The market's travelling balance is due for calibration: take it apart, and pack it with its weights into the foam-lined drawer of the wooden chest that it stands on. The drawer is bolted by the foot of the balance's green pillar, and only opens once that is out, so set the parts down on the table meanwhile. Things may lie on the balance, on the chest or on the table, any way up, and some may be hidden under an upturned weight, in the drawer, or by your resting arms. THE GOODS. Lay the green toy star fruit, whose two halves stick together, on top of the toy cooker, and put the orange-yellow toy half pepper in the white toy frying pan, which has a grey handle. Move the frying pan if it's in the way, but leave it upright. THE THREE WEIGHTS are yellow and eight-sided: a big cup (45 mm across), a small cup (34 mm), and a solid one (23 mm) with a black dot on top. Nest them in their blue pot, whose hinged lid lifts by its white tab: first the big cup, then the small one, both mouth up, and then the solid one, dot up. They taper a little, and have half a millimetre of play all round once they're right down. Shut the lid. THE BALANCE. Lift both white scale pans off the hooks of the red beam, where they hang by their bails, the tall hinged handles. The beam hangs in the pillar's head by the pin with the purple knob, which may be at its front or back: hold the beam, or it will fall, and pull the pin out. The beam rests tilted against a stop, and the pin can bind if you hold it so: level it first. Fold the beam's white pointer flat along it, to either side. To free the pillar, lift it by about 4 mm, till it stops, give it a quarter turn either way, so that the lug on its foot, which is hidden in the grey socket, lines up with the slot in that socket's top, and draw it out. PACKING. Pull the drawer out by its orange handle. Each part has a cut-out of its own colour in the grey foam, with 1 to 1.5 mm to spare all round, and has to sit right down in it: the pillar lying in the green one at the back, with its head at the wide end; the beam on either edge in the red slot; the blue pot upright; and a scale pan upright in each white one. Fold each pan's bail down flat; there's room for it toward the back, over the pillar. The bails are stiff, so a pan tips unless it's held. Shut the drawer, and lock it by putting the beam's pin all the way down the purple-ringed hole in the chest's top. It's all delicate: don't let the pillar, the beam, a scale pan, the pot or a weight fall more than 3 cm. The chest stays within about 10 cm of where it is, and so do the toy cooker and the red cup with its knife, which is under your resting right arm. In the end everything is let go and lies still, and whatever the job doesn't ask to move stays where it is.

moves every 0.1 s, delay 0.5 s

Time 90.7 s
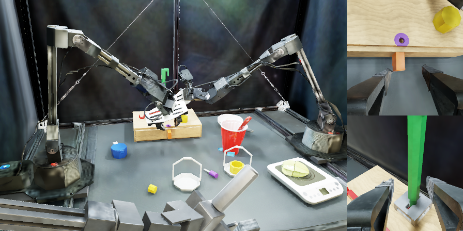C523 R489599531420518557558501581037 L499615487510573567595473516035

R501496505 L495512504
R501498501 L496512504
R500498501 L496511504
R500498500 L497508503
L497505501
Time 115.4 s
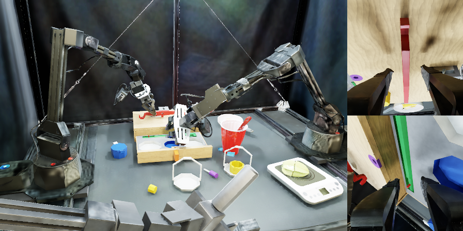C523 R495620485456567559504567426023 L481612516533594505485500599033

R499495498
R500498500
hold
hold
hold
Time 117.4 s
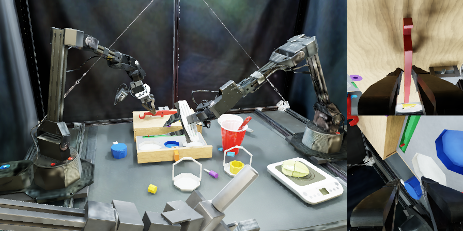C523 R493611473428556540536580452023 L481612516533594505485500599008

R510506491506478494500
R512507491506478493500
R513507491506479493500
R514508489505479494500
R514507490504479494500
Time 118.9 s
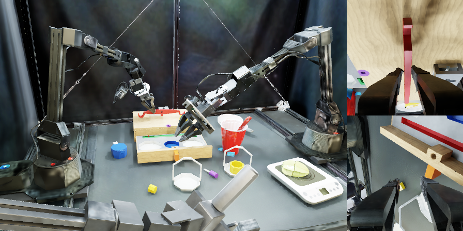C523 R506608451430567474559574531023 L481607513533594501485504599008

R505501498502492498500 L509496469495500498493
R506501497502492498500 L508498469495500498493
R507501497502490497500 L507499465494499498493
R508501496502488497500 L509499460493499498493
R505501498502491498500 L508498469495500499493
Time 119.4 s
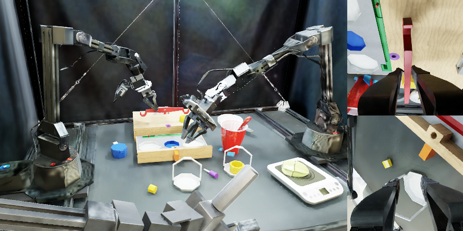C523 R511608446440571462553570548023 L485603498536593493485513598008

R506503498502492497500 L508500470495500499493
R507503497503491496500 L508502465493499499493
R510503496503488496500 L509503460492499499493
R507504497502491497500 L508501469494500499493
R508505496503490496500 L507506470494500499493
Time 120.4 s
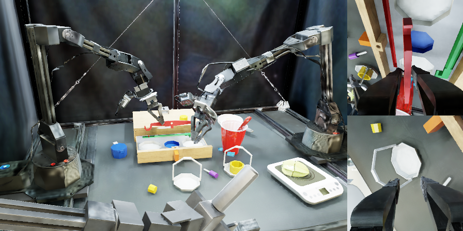C523 R518606441458578453537562569023 L492605470538589477487530594008

R519512487509479491500 L500521496
R519511487510479491500 L500514498
R519510488510480490500 L500508498
R519509487510480490500 L499505498
R519509488510481490500 L499505498
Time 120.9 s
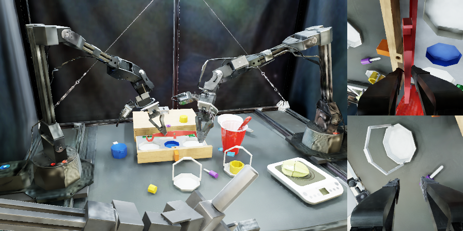C523 R524605439474585453522552583023 L494611461539588471487536592008

R519509488510481490500 L499504498
R519509487510481490500 L499504498
R519508488511481490500 L500504499
R518507488511481491500 L500503499
R518507489512481491500
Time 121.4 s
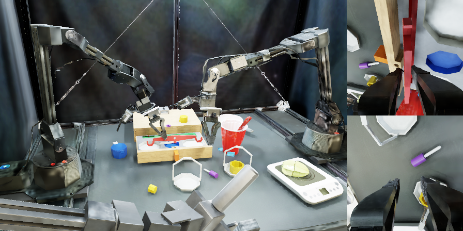C523 R532605435497593464499536593023 L494614461539587471487536592008

R518507489512481490500
R518507490512482490500
R518507491513482490500
R518506490513482491500
R518506490513482491500
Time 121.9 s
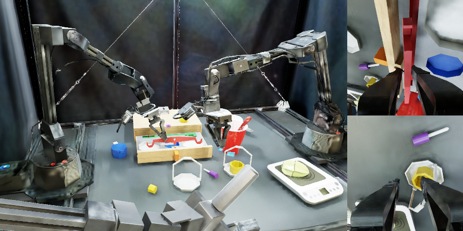C523 R540605431515597482473521594023 L494615461539587470486538592008

R518506491513482491500
R517507492514482490500
R516507493514482490500
R516507493514482490500
R516506493514482491500
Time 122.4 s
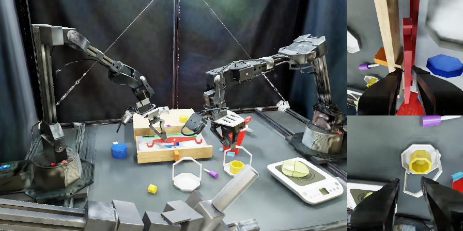C523 R546604428526596507448508585023 L494615461539587470486538592008

R516506493514483491500
R515507494515483491500
R515507495515483490500
R514507496515483490500
R513507496515483491500
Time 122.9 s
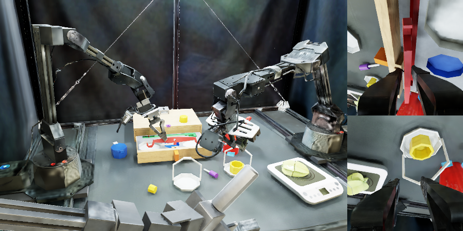C523 R553603425530590533426500567023 L494615461539587470486538592008

R512508498515484491500
R512509500515485492500
R511513505512489493500
R509515508509494495500
R508516510507497495500
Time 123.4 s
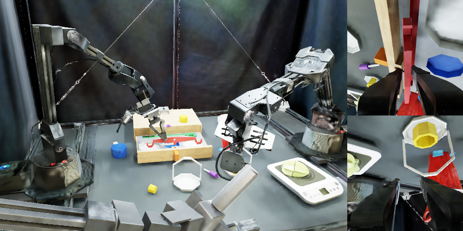C523 R558603423526577558410498544023 L494615461539587470486538592008

R507515510505498496500
R506512507504499497500
R506510506503500497500
R507509507502500497500
R507510509502501498500
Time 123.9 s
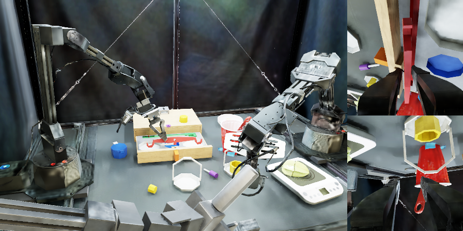C523 R561605424520568571404498528023 L494615461539587470486538592008

R506508507
R504504505
R504502504
R504501504
R504501503
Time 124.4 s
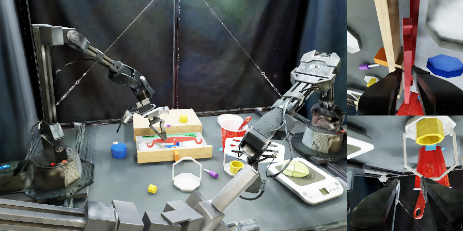C523 R562609426519566573403500526023 L494615460539587470486538592008

R504501504
R503501502
R502501502
hold
hold
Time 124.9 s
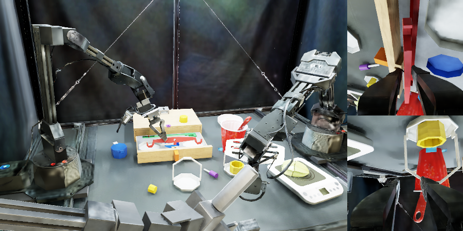C523 R562609427519566573403500526023 L494615460539587470486538592008

hold
hold
L499502500
L499505498498499500493
L499507497
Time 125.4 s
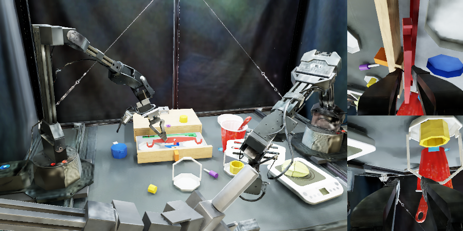C523 R563610427521565573404500527023 L494615461539587470486538592008

L499508498497499500493
L499508497497500500493
L499509499496499500493
L499507499497499500493
L499506500
L498506501
L499505502
L499505503
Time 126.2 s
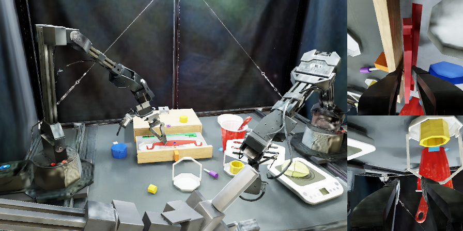C523 R563610428521565573404500527023 L494618459539586467486541590008

L498505504
L498504505
L499503505501499500493
L499503504502499500493
L500503501508499501493
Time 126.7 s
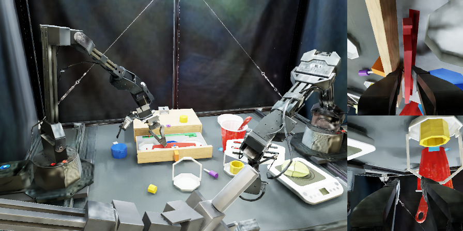C523 R563610428521565573404500527023 L494620459538586466486542590008

L499503499513499502493
L500500499517500502493
L500499499517500502493
L500499499518500502493
L500499498518500502493
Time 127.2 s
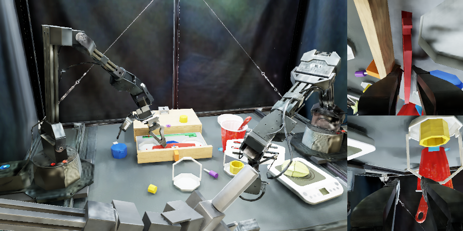C523 R563610428521565573404500527023 L494622461539587468485540591008

L501499498517500502493
L501498499515501501493
L501498500510501500493
L501497500505501499493
L500498499
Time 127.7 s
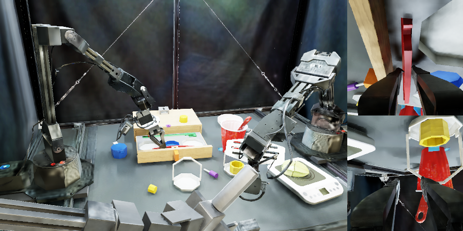C523 R563610428521565573404500527023 L494624460534594491484515597008

hold
hold
hold
L500498500
hold
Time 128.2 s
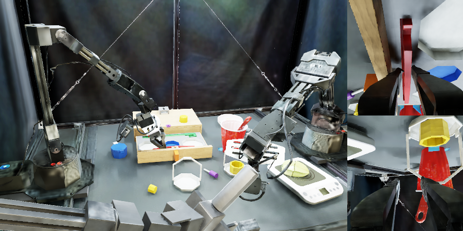C523 R563610428521565573404500527023 L494623459533594502484503599008

hold
R501503504 L500499499500500500514
R501507509500501500500 L500499499500500500508
R504513516 L501498499500500500505
R504514519499502500500 L501500496
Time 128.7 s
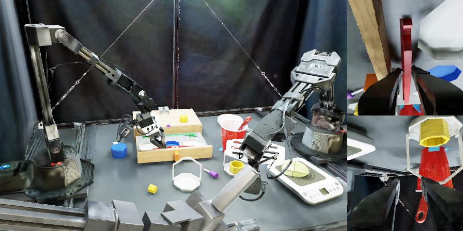C523 R563610428521565573404500527023 L494623459533594503484503599007

R503511515 L501500496
R502508511 L501494497
R503506508 L501489497
R502506507 L501486498
R501503505 L503489499
